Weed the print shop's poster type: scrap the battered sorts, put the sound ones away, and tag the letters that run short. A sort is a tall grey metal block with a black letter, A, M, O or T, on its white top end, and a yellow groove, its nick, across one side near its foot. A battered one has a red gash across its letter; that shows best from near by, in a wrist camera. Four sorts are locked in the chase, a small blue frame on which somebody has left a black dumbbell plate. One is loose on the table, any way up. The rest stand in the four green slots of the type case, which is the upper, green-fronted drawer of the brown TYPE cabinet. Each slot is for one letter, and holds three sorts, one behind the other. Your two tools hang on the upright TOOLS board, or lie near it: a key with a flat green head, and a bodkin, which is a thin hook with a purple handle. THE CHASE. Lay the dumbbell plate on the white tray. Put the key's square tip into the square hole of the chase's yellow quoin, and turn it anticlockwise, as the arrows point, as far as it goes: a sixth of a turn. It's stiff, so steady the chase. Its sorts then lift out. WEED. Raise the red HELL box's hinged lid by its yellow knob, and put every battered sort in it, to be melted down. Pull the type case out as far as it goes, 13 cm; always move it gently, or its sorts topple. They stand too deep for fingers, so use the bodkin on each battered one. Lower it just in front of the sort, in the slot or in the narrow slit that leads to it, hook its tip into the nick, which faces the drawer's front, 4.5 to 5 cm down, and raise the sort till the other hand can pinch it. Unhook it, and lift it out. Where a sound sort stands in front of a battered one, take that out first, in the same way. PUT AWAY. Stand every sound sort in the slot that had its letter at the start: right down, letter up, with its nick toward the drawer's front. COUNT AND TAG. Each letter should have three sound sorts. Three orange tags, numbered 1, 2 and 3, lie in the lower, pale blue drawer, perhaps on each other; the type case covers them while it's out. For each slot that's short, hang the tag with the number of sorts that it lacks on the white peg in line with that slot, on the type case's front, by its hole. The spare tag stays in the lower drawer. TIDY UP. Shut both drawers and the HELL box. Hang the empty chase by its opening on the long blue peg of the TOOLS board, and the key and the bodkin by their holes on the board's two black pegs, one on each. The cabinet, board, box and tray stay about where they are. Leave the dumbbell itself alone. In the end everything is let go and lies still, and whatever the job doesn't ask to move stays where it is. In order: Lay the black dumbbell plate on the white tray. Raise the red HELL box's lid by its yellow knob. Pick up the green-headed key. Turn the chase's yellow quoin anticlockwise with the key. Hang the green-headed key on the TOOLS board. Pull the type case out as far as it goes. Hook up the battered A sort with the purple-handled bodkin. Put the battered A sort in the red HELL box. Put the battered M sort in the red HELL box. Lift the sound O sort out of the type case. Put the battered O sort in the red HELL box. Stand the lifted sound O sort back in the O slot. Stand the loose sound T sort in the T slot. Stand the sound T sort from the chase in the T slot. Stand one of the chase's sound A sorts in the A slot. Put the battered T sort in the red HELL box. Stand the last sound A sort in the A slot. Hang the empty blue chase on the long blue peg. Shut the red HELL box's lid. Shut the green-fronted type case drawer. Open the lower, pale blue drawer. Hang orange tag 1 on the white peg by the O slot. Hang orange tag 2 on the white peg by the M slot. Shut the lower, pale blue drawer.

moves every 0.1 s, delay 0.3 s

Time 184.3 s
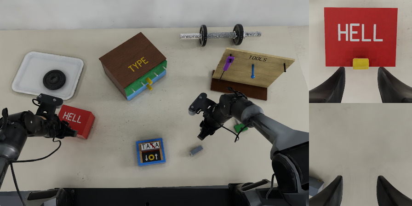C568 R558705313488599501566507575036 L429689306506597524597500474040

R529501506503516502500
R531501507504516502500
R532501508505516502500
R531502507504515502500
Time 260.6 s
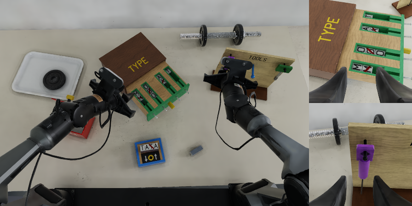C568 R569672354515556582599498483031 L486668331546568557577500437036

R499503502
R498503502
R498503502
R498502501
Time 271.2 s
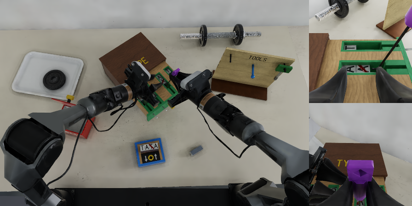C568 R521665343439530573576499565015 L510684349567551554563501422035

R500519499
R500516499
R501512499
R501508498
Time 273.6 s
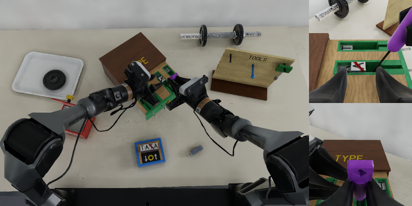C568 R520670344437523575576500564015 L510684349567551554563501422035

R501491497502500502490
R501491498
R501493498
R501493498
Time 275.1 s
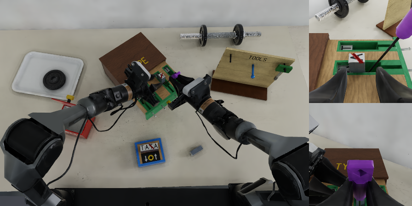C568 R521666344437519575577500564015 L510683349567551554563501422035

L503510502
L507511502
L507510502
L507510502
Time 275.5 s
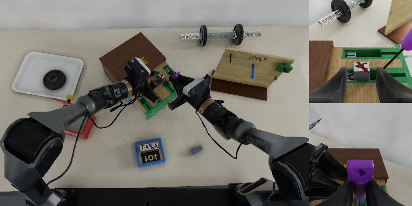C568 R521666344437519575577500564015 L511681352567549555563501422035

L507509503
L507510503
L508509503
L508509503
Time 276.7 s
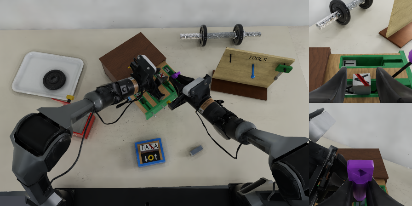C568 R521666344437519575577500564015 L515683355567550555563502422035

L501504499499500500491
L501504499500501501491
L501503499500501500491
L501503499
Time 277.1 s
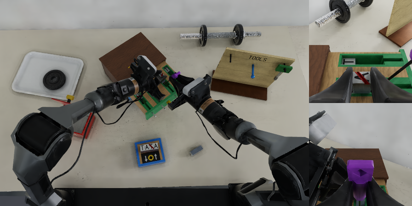C568 R521666344437519575577500564015 L515684355567550555563501422022

L501503499
L501503499
L501503499
L501503499
L501503499
L501502499
L500503499
L500503499
L501503499
L500502499
L500502499
L500502499
R502502498 L500502499
R503504496 L500503499
R504506495 L500502499
R505507494
R504506496 L500495499
R503506498 L500490499
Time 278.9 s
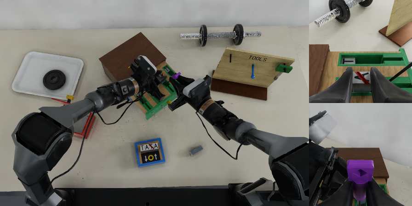C568 R521667343437518575576500564015 L515684355567550555563501422022

R502501499498501497490 L500484499
R500494499497500496490 L500478499
R500492500495500495490 L500477499
R500494501494500495490 L500475499
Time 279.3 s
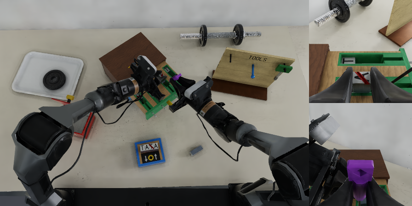C568 R521666342436516575576500565015 L515684355567551554563500422022

R500498501494500496490 L500474500
R501501501495501496490 L500473500503500499490
R501503501495501496490 L500473501504499498490
R501502501495501496490 L500473501504499498490
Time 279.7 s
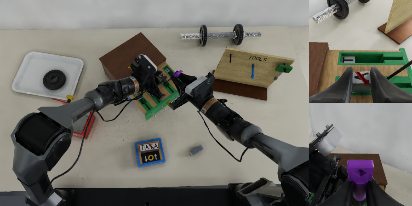C568 R521660342436518575576499565015 L515684354566554552562499422022

R500501501495500497490 L500473501504499498490
R499500501495500496490 L500473502504499497490
R500503501496500497490 L500473502504499497490
R501504501497501497490 L500473502505499497490
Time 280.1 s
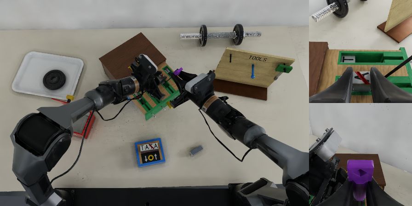C568 R521658342437521575576500565015 L515684354566555552562499422022

R501505501498501498490 L500475502504499497490
R501506501498501498490 L500480503503500497490
R501507501498501498490 L501496502
R501506501498501498490 L499507501
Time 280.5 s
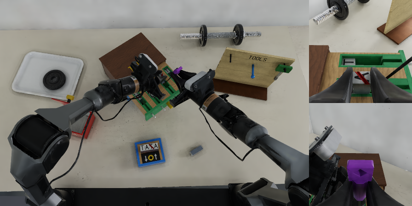C568 R521657342437522574576500565015 L515676354567551554563501422022

R501506501498501498490 L499510500
R501505501 L499509500
R501503501 L499508500
R500502501 L499507500
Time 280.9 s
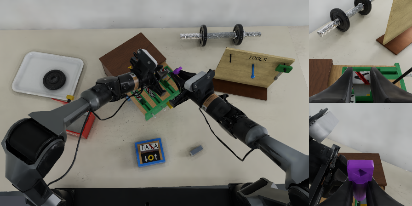C568 R521658342437523574576499565015 L516675354567550555563501422021

L499504500
L499502500
hold
hold
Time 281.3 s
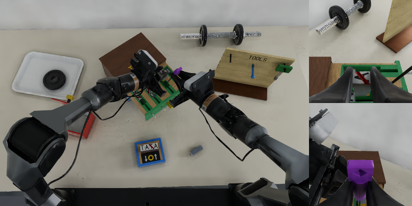C568 R522658342438524575577499564015 L516676354567551554562500422021

L490499494501497504490
L480497488503494507490
L469493482504492511490
L465488479504490512490
L468488480503491511490
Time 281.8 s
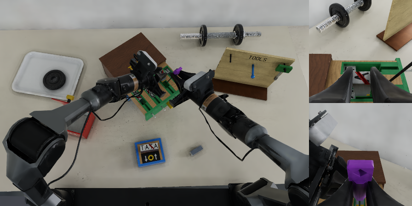C568 R521658342438524575577499564015 L513677353564553555564503423021

L469490481502492510490
L470491481502493510490
L467490478502492510490
L464490476502492511490
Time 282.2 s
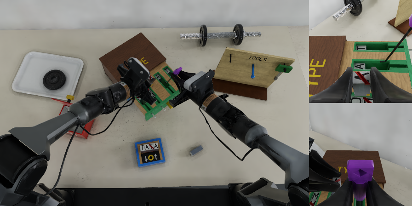C568 R521659342438524575577499564015 L502674346552558563569515429021

L469492480501493510490
L469492480500494509490
L467492478499494510490
L463492475498494510490
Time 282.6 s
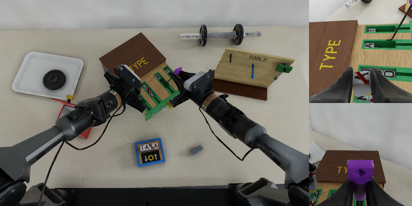C568 R521659342438524575577499564016 L491671339540562567572524435021

L474495481498495507490
L473495481496495506490
L470494479495495506490
L464492475494494507490
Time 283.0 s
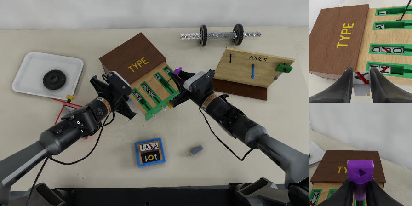C568 R521659342438524575577499564016 L481668332529566569573531439021

L473495481495496505490
L471496481494495504490
L468495478493495504490
L463494474492494504490
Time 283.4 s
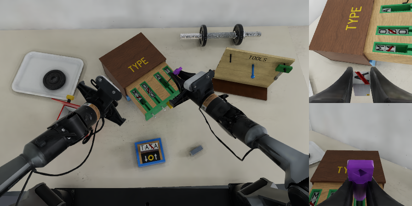C568 R521659342438524575577499564016 L472665326522571567574532441022

L474496480494496503490
L474497480492495502490
L470496478491493500490
L465493474490492500490
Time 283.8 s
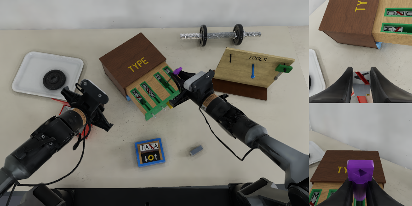C568 R521659342438524575577499564016 L462663319516575564576532444022

L477493480493495499490
L476497483492494498490
L470501485491491496490
L468502485490490495490
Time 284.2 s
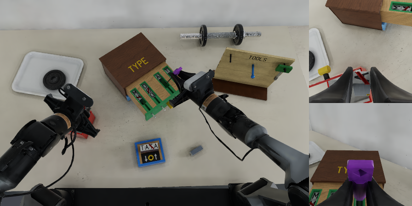C568 R521659342438524575577499564016 L452662313510581558581528447022

L472512492490490494490
L475521500491490493490
L478526504492491493490
L483532510492492493490
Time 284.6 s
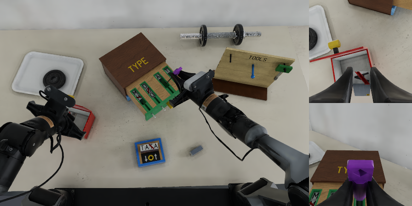C568 R521659342438524575577499564016 L441663309507586551588519456022

L488535516494493493490
L490537520495494494490
L494525514497496495490
L494524514498496496490
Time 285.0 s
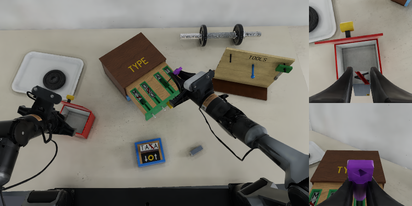C568 R521659342438524575577499564016 L433674312508590544593508465022

L493528516497496496490
L491535519496495496490
L494538514497496496490
L497537508499498497490
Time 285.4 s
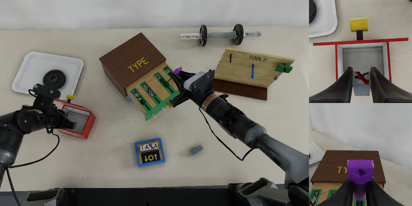C568 R521659342438524575577499564016 L431682316509591542595504470022

L499533504
L500522502
L501518501
L502516500
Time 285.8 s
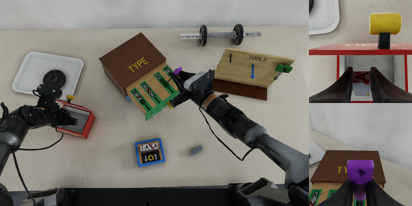C568 R521659342438524575577499564016 L428695320510591540596501472022

L502517499
L502515499
L502513499
L503511498
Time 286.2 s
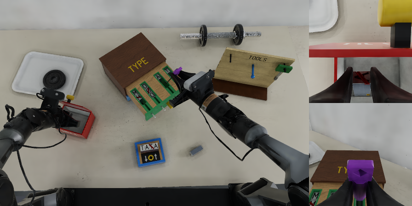C568 R521659342438524575577499564016 L428700321510591540596501472022

L503511498
L503511498
L503510498
L503507498
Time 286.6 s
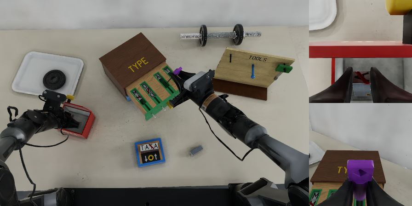C568 R521659342438524575577499564016 L428703321510591541596502473022

L503504498
L503503497
L503503497
L503503497
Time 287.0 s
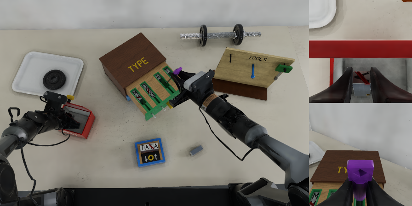C568 R521659342438524575577499564016 L428705321510591541596502473022

L502502498
L502502498
L502502498
L502501498
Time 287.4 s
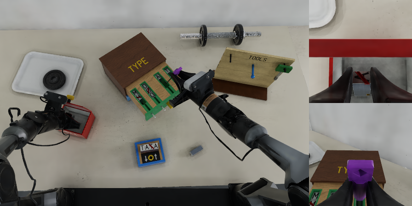C568 R521659342438524575577499564016 L428705321510591541596501473022

L502501498
L502501498
L501501498
L501501498
L501501498
hold
R493496497501501498490 L500501499499500500514
R487492493503503496490 L500501499499500500509
R480488490502503494490
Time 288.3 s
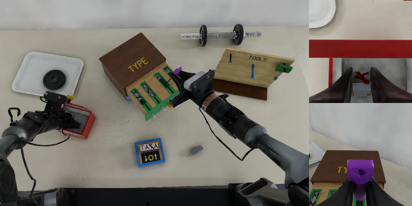C568 R521658342438524574577499564016 L428705321510591541596501473023

R478484489500504494490 L500498502
R476485487497503495490 L500487502
R475489486495501496490 L500476502
R475496485493500496490 L499463498
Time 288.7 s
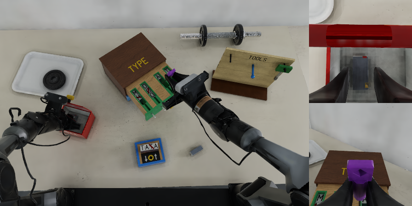C568 R515656339441526576578494563016 L428706320511591539596500474030

R474501485492499497490 L498456494502499500500
R482503489493499498490 L498465494
R483507491493499498490 L497470485
R482510490492498498490 L496471478501499500500
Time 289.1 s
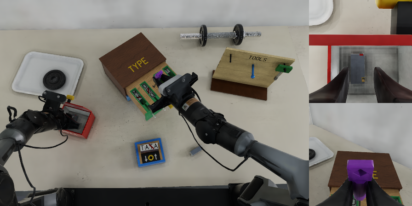C568 R506653334442532575578494562016 L429698318512592538596499472030

R479511489492497498490 L497470472
R483514491493497499490 L502470469504503503500
R488515493496498499490 L506470469507505506500
R493511495497498500490 L505478477506505506500
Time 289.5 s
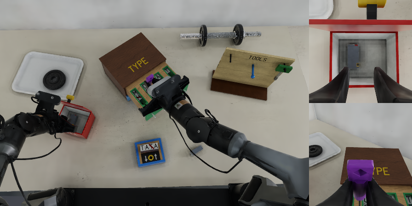C568 R500655331443539572578498563016 L430689311513592538596498472030

R496506497 L508484487508507508500
R499503498 L511487494511510511500
R500503499 L515488501516512512500
R500503498 L515488508519512511500
